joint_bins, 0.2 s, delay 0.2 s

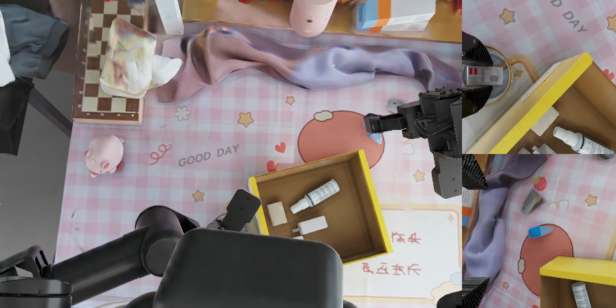R joints -40 -70 55 -113 73 -55 41, 383 -288 202, 30 9 -95, -30 95 -1, 105. L joints -2 32 -62 -116 72 50 65, 147 22 51, 23 -13 -96, -49 -87 0, 25. Camera 118 18 1263, 16 1 -99, 4 -100 0

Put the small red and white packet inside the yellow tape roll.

128 128 128 128 128 128 128 255 127 128 128 128 128 129 127 89
